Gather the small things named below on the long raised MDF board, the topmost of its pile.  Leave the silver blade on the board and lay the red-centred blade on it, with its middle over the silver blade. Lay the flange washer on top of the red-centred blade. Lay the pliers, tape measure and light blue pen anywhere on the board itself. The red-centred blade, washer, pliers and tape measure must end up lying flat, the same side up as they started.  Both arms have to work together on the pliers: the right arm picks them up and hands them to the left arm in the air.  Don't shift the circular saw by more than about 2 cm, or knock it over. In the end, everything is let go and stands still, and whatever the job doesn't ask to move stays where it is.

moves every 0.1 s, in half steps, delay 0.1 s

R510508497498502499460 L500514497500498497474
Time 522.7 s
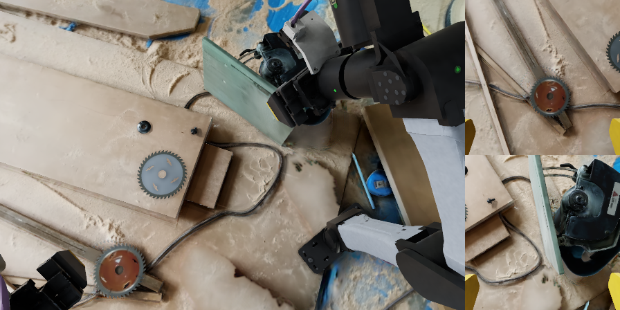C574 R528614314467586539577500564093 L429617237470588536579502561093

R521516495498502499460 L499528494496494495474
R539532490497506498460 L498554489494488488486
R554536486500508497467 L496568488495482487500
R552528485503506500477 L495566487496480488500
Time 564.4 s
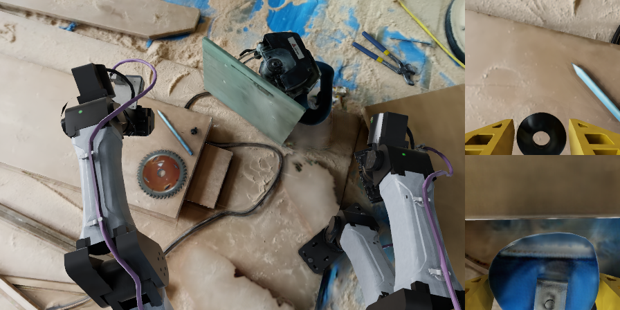C574 R588681288538592509523500403068 L443672323503592540600500493035

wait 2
L502502494500504500500
L506502485500508500500
L516500463499520502500
L524494448499532502500
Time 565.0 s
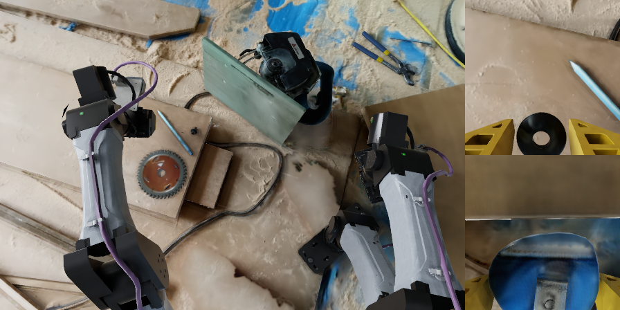C574 R588681288538592509523500403068 L445673321504592539600499490035

L528490436503542502500
L527488433505548503500
L526492428503550502500
L528496429503552502500
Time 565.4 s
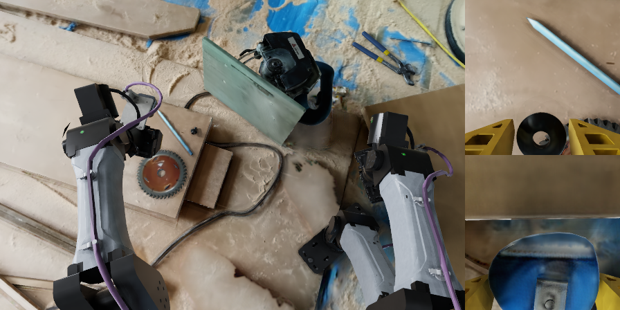C574 R588681288538592509523500403068 L450671310511592537596499473035

L532502427502554501500
L534508424502556501500
L529520435502548501500
L523534443500540500500
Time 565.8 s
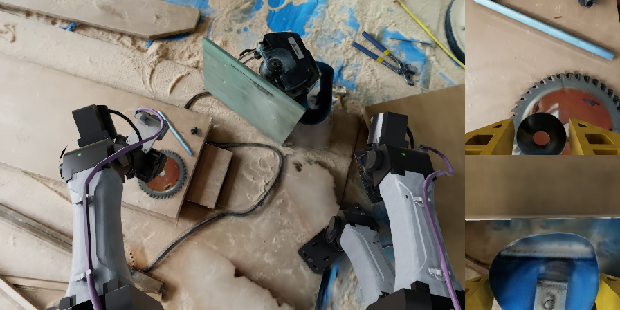C574 R588681288538592509523500403068 L455671297520592534585500447035

L514540466500528500500
L505544482500518497500
L500530493501510498500
L500524497500506497500
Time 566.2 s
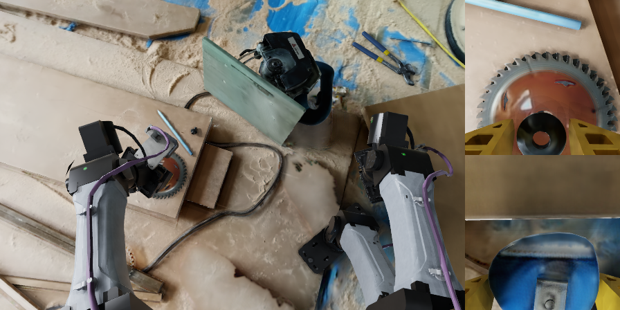C574 R588681288538592509523500403068 L457675293523592532579501438035

L499520494
L500516493
R494488505504496501500 L501518491495502497500
R489476509507492500500 L501518488493502495500
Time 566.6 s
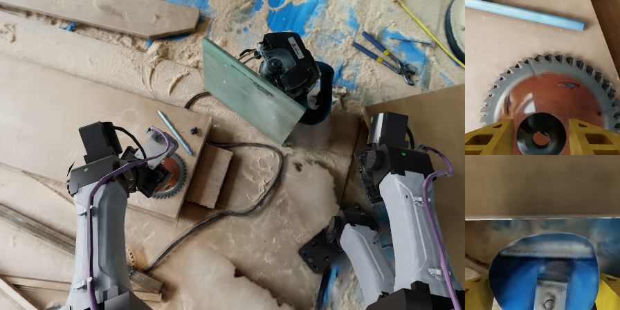C574 R588681288538592509523500403068 L457676294523591534578503438035

R476452517513486499500 L502524490493502495500
R465434519516480499500 L502528490493500495500
R465436512513480499500 L502532490493500495500
R464436506511482498500 L500530493495500497500
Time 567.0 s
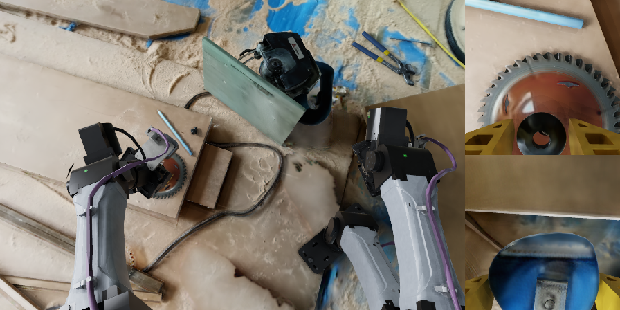C574 R583671294537590523534510407068 L457677293524591533578502437035

R464438502510484497500 L501526496
R462432505511482498500 L500526497
R476448500510490497500 L501524496494500498500
R477448501510488497500 L501522496494500498500
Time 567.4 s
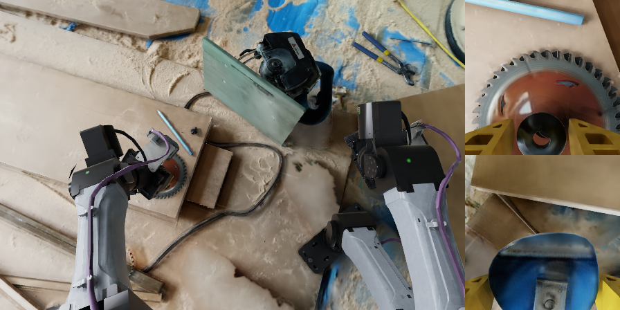C574 R577662297534588533545516412068 L457678293524591534578503437035

R472446502509486494500 L501522496492500497500
R461432510513480495500 L501522496492500497500
R474446509511488495500 L501522496492500497500
R475452507509488494500 L501522496494500498514
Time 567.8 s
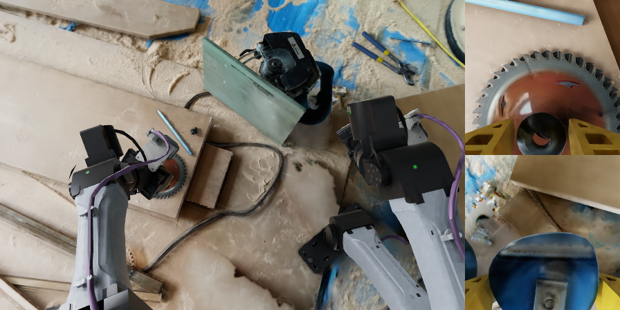C574 R569650300529585545557523421068 L457678293524591533578502437035

R471452507509486494500 L501516496494500498514
R459440513510480492500 L500508497497500498509
R470452511509488494500
R470456511509488494500 L500500497
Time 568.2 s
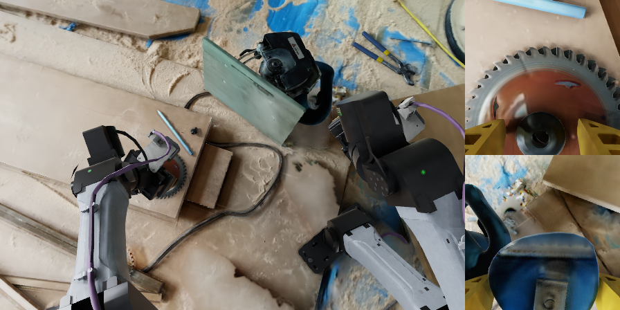C574 R562641302524581553566527429068 L457680293525591532578500437047

R464456509507486493500
R451446514510478492500
R465456512509486494500 L500498500
R463464511507486493500 L500490500
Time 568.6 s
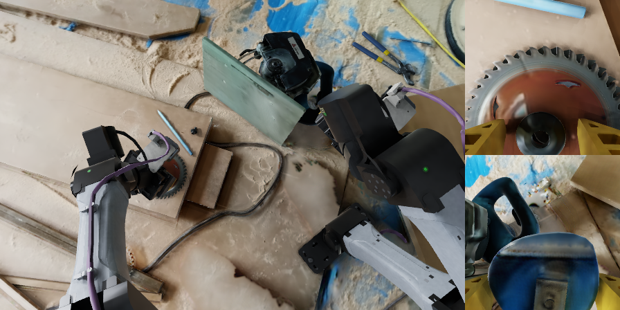C574 R554634305518579559574528440068 L457680293525591532578500437047

R456466511504484491500 L500482500
R439458514504476491500 L500474500
R457466509505484493500 L500476500
R455476505503484492500 L499460494
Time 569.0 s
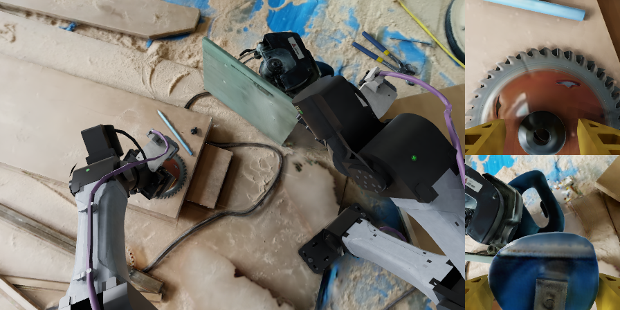C574 R544628307512578562582527450068 L457679293525591531578500437047

R447482502500482490500 L499446487
R429480507498476489500 L499428484503502500500
R448488508499484492500 L500434486
R449498503497484490500 L499430467508504499500
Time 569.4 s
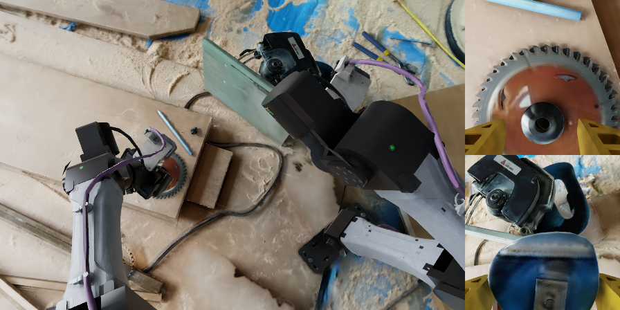C574 R533625308507578562588524460068 L456676292526592529578498437047

R443502501495480489500 L498424450512506496500
R423504502494474488500 L494420435515508493500
R442508503495480489500 L502438441511506495500
R441514500494478491500 L508452433509510491500
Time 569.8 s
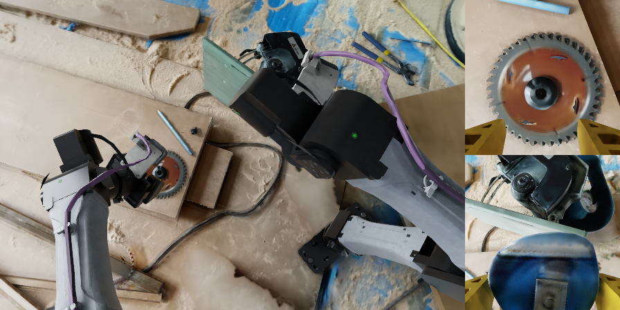C574 R522626309504580560593519469068 L452667286528590534577501436047

R436518501493474493500 L513460426507512490500
R414520504493468493500 L509454411508512489500
R427520503493474495500 L508454430509510491500
R421522505494472498500 L514454432510512492500
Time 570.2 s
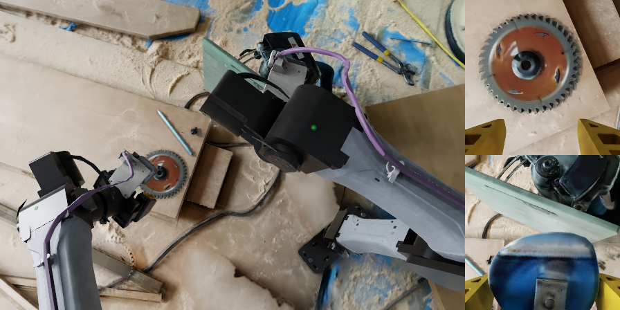C574 R515628309503582558597512478068 L451664277532588536576499435047

R418522506494470501500 L518458432510514490500
R403526510496466502500 L516458418508514489500
R418522506496470502500 L517462434507510490500
R415526506496470502500 L520462436509512491500
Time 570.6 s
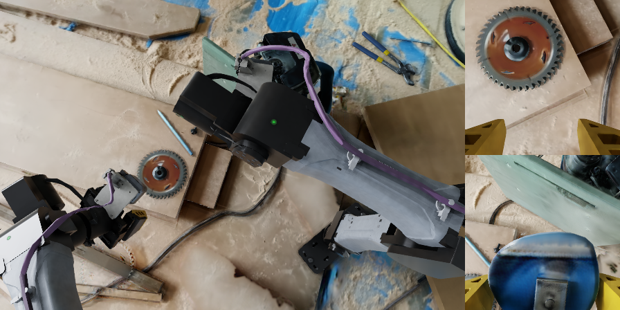C574 R503633310499584554599507491068 L448658268536585539573500432047

R411526508496468502500 L526466435507512490500
R398532509496464502500 L522464427508512489500
R415528506496470502500 L522468440507510490500
R415530506496470502500 L529472452504510491500
